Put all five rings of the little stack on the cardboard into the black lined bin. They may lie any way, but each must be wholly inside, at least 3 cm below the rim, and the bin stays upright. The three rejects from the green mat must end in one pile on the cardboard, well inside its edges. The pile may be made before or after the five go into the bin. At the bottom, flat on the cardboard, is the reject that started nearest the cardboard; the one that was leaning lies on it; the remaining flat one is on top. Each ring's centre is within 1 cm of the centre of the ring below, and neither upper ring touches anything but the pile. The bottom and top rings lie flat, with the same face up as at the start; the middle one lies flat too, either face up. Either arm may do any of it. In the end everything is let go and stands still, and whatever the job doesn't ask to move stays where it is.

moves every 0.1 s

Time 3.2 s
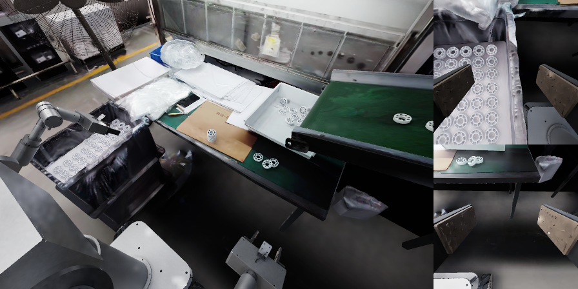C552 R550679283550562561579497439078e458656167 L372682418535583544580498441078e298673330

R501501509500498500500 L509500500500501500500
R503496520501496500500 L520498501500503500500
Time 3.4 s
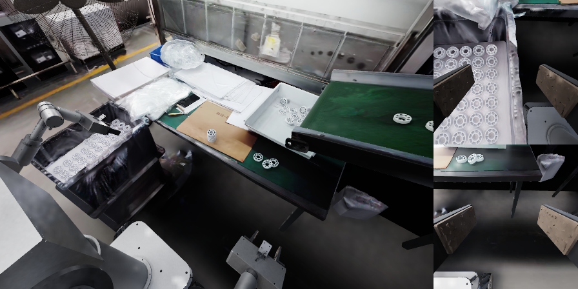C552 R550681285548563561580497440078e461658169 L373682418535583543580498441078e299674331

R504497536500493500500 L537497501500505500500
R505498549500491500500 L550496501501506501500
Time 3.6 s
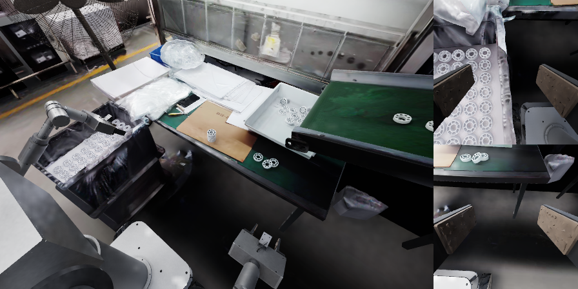C552 R551682292544564563583497445078e469664174 L382683418536584542578497438078e305675337

R506497559500489500500 L560495502501508501500
R507498564499487500500 L567494502501509500500
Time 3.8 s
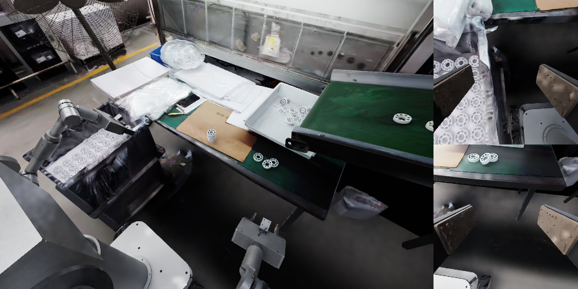C552 R552683304538566565588497452078e481670183 L395682419537584540575498434078e313677345

R507497566500487501493 L569494502501509500500
R507496566500487501493 L568495502500509501500
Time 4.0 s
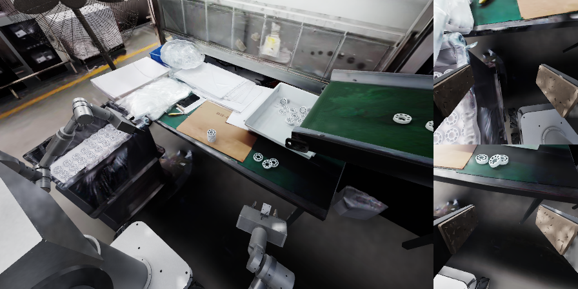C552 R554685314533567566591497459073e490673191 L405682419538584538572498431078e320677350

R507496565500487501500 L568495502500508501500
R507496565500487501500 L568493502501508500500
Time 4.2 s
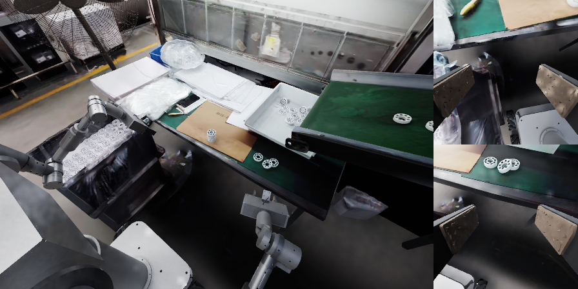C552 R556686330523569568595497470072e503674205 L423682419540585534567499426078e332675358

R506497565500487501495 L568494501501509501500
R506497565500487501495 L568493501500509501500
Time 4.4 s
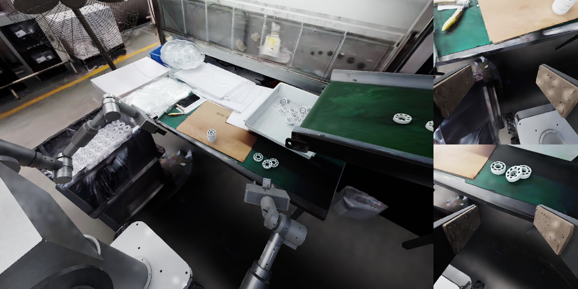C552 R557688343516571569598498480068e511673216 L437682419541586531562499422078e342673364

R506497564500488501500 L567494502500508500500
R506498563500488501500 L568493502501508500500
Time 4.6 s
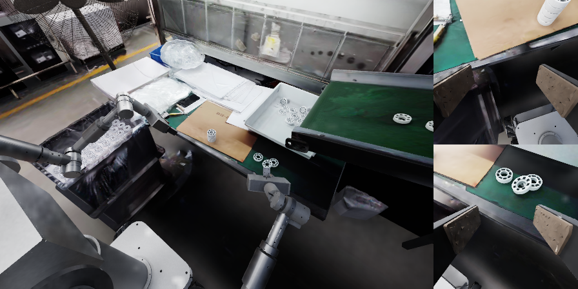C552 R558689356508572569599499489067e518670227 L451682420542586529558499418078e351669368

R505500562499488501500 L567493501501508501500
R506503560499488501500 L568493502501508501500
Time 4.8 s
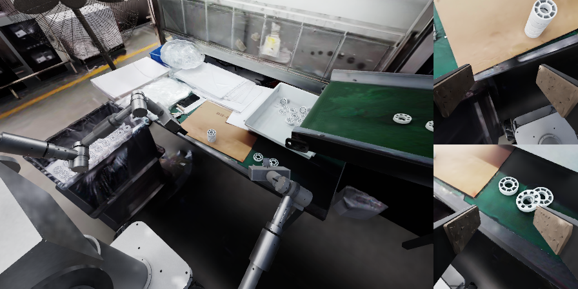C552 R560691368501574567600499499067e523666238 L465682420543587526553499415078e361664372

R504505550501493501500 L566494502501508500500
R502504542 L564496502500508500500
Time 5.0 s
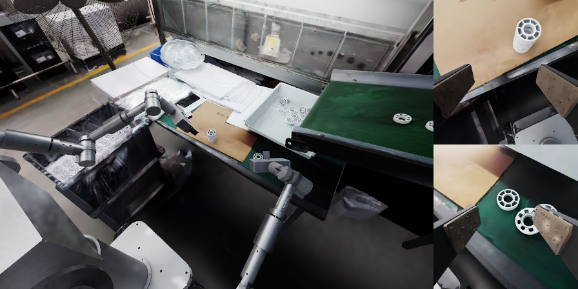C552 R561692376499573568600500503067e525663245 L476682420543587524550499413078e367659375

R500503529 L553501504500505500500
R499505517 L542503505
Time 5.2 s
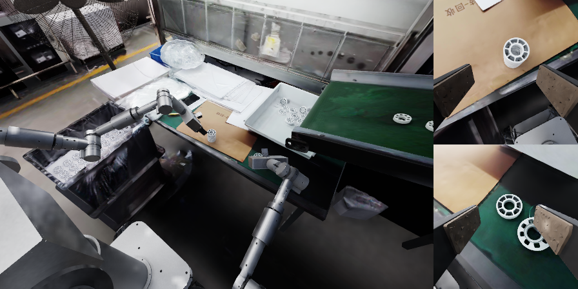C552 R561695382498574568600500503067e525661250 L488682420544587522546499411078e375653377

R499499510 L527504504
R499494505 L514505504
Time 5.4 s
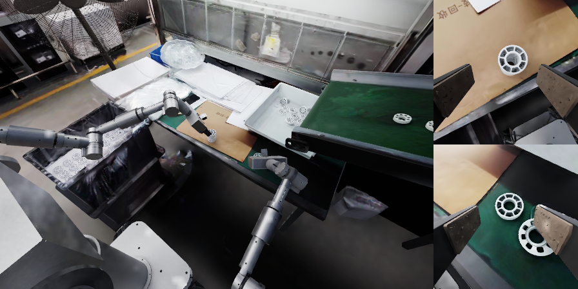C552 R561697383498574567600501503067e525661251 L494686421544587522546499411078e379650378

R500493504 L506503503
R500494504 L502498501
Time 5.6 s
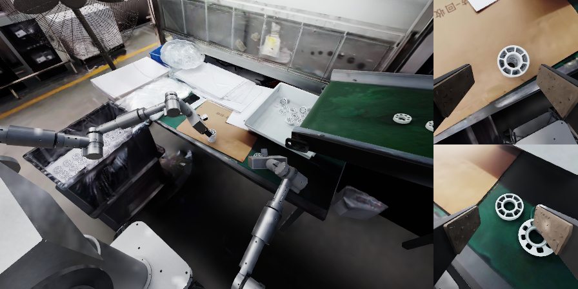C552 R561697383498574567600501503067e525661251 L494687421544587522546499411078e379649378

R499494504 L501497501
R499493504 L501497501
R500493504 L501497502
R500494503 L501497502
R499494503 L501498501
R499494504 L501498501
R500493504 L501498501
R500493504 L501498501
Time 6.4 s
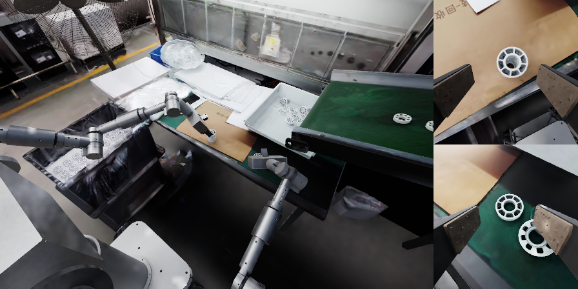C552 R561697383498574568600500503067e525661251 L495686421544587522546499411078e379649378

R499493504 L501498501
R499494504
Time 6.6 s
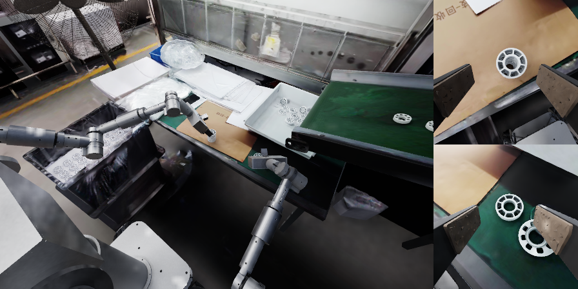C552 R561697383498574568600500503067e525661251 L495686421545587522546499411078e379649378

R500494504
R500493503
R499493503
R499493504
R500494504
R500494504
R499493504
R499493504
R500494504
R500494504
R500493503
R499493503
R499494504
R500495507502500500495 L505503499500501500500
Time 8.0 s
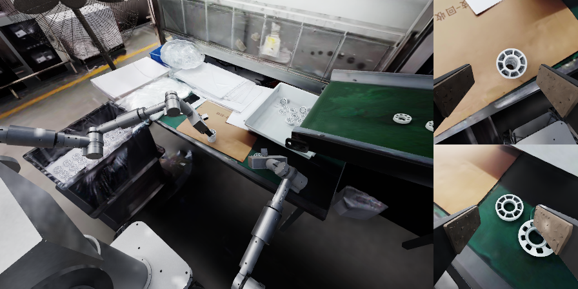C552 R561697383498574568600500503065e525661251 L495686421545587522546499411078e379649378

R501496510502500500495 L510505498
R501498514 L513510500
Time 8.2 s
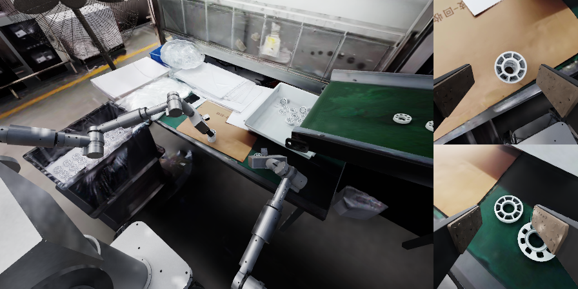C552 R561698385498573568600500503062e525660252 L498688422545587522545499411078e381648378

R501500518503501500500 L514515501500501500500
R501501517 L511513502
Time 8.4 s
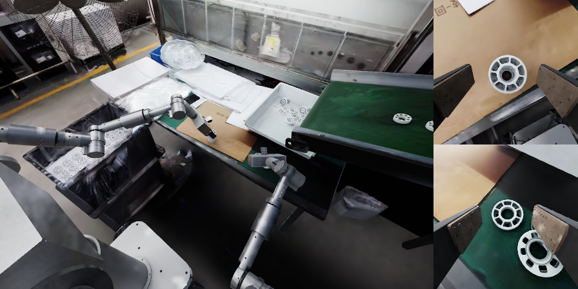C552 R561699388498573569600500503062e524660254 L500691422545587521545499411078e382646378

R500502514 L507510502
R500500511 L504506501501500500460
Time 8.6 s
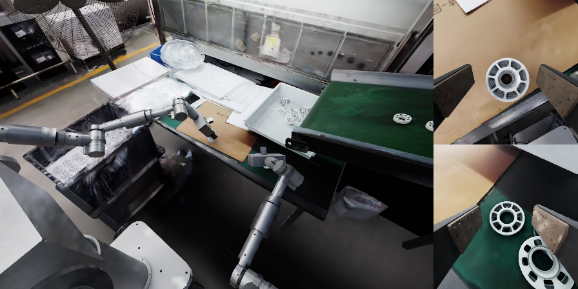C552 R561701389498573569600500503062e524659256 L501693422545587522545499410068e383646378

R499499509 L502502501501500500460
R499497506 L501501500500500500472
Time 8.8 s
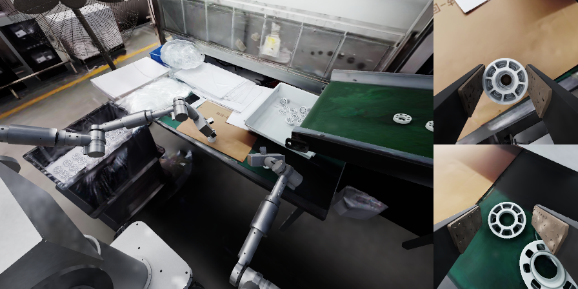C552 R561702390498573569600500503062e524659257 L502693422545587522544499410046e383646378

R499494504 L500501500500500500486
R500493504 L500500500500500500486
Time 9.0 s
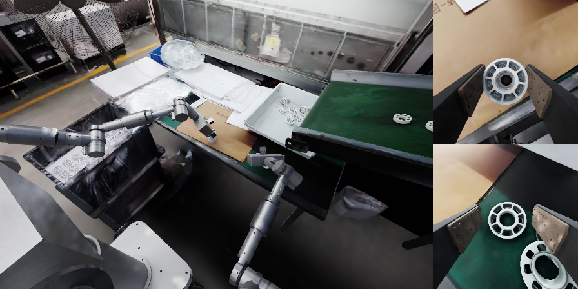C552 R561702390498573569600500503062e524659257 L502694423545587522544499410046e383645378

R500493504 L500500500500500500486
R500494504
R500494504
R499493504
R499493504
R500493504
R500493504
R500494504
R500496502
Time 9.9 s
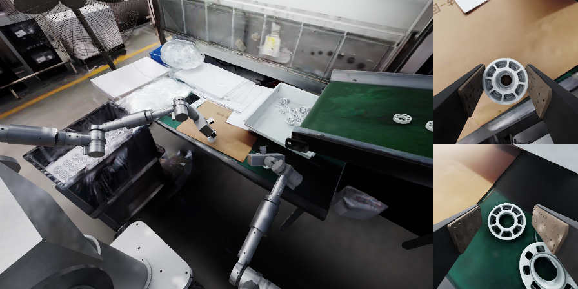C552 R561702391498572569600500502062e524659257 L502694423545587522544499410046e383645378

R500497502
R500498502
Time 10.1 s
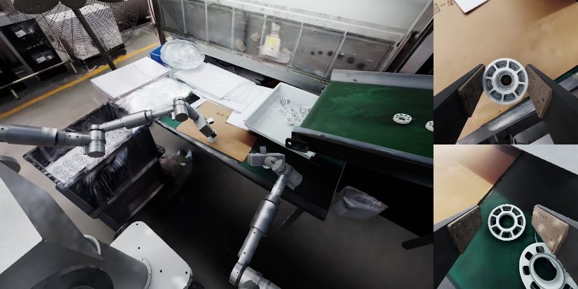C552 R561702391498572569600500502062e524659257 L502694423545587522544499410046e383645378

R499498501
R500498501
R500498501
R500497502
R500497502
R500497502
R500498501
R500498501
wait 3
R500503500499500500500
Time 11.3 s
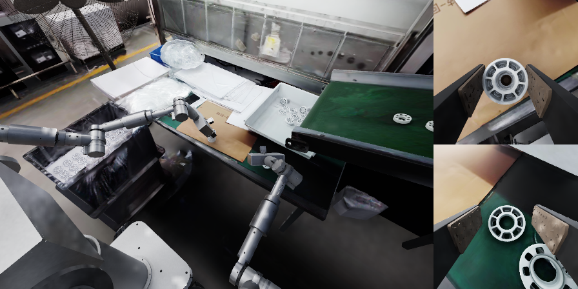C552 R561702391498572569600500502062e524659257 L502694423545587522544499410046e383645378

R500507499
R500506499
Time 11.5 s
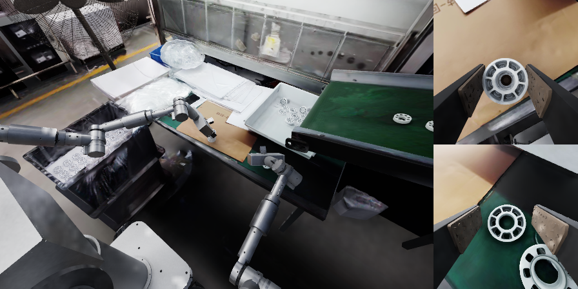C552 R561702391498572569600500502062e524659257 L502694423545587522544499410046e383645378

R499504499
R500502499499499500469
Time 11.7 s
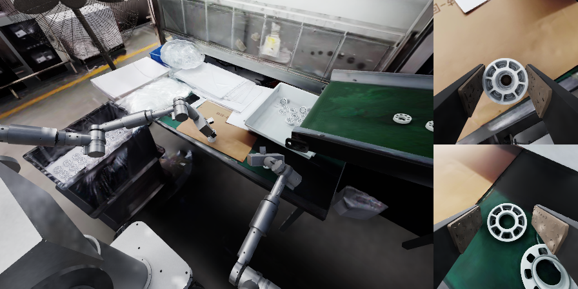C552 R561703391498572569600500503054e523659257 L502694423545587522544499410046e383645378

R500501500499499500469
R500500500500500500486
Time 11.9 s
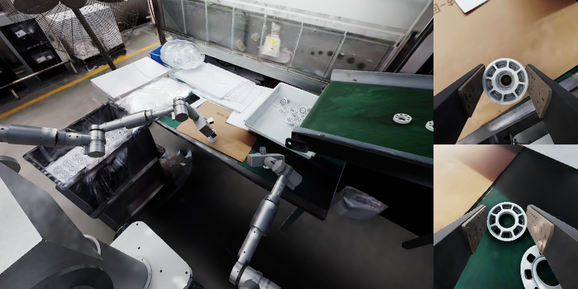C552 R561703391498573569600500503046e524659257 L502694423545587522544499410046e383645378

R500500500500500500486
R500500500500500500486
hold
R496494502500502500490 L500492500
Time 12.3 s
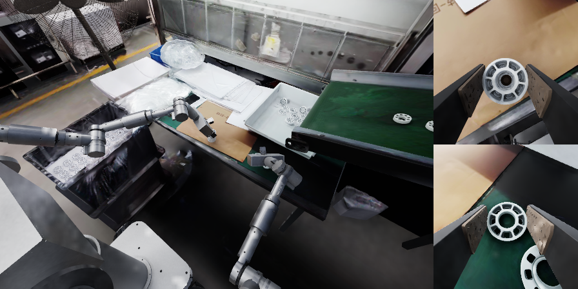C552 R561703391498573569600500503046e524659257 L502694423545587522544499410046e383645378

R491488504500503500490 L499486500
R479486508500505500490 L492481504
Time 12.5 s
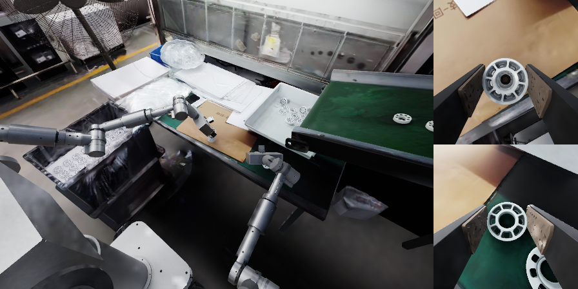C552 R559701392501573568600500499046e522659258 L501690422545587522544500410046e383645378

R470484513501508500490 L486477508
R462491516500509499490 L485485510
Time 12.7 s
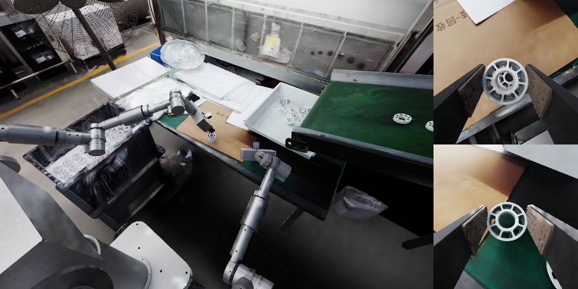C552 R554698394504573569600501494046e519660258 L500685424545586522544500410046e382645379

R457498517500510499490 L487492509
R463499515500508499490 L493497505
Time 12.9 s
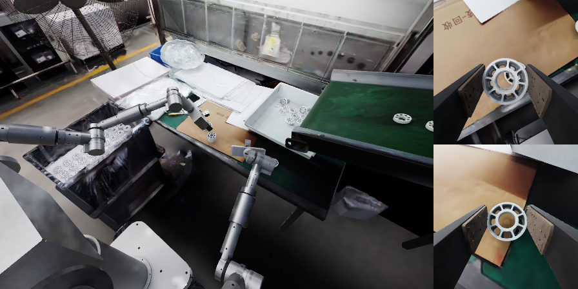C552 R543698398511573567599500484046e512662261 L496683426545587522544500410046e381646380

R468499513500506500490 L498500502
R479499509500504500490
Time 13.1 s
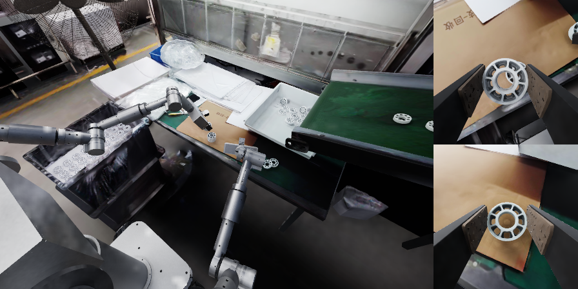C552 R537698401514573567598500480046e509662263 L496683426545587522544500410046e380646380

R486500506500502500490
R494500503
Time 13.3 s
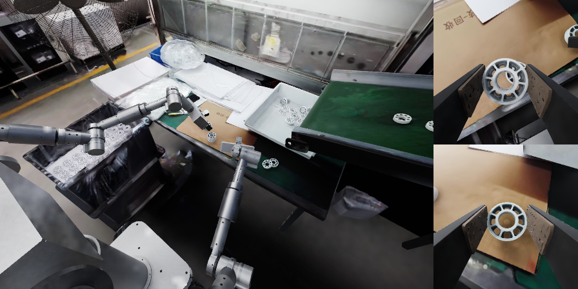C552 R535698402515573567598500479046e507662264 L496683426545587522544500410046e380646380

R498499501
hold
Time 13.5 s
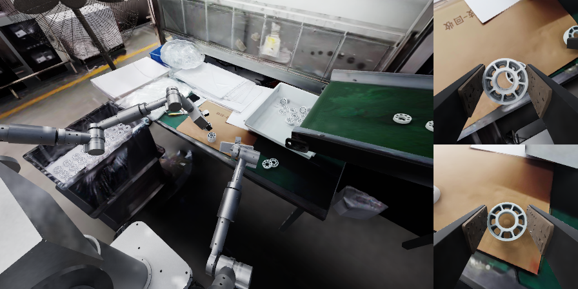C552 R535698402514573567598500479046e507662264 L496683426545587522544500410046e380646380

hold
R496501507 L490500501
R492503514 L481500502500499500490
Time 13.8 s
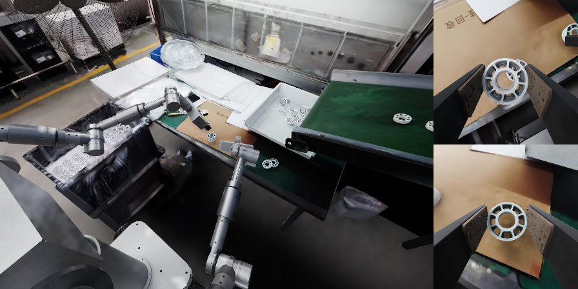C552 R534698404515573567598500479046e506661265 L494683426545586522544500410046e378648380

R490504520 L464501504500497500490
R488505524 L451502506499497500490
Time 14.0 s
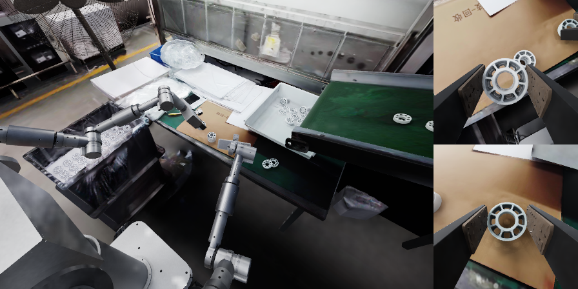C552 R532699408515573567598500479046e505659269 L485683427545586523546499411046e373653380

R492506518 L440502507499496500490
R497509511 L432504509500496501490
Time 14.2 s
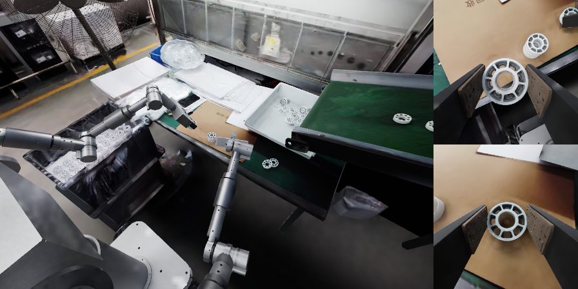C552 R530701412515573567598500479046e505658272 L472682429544586524549499413046e364659379

R500506506 L431504509500496501490
R501505502 L431504508500495501490
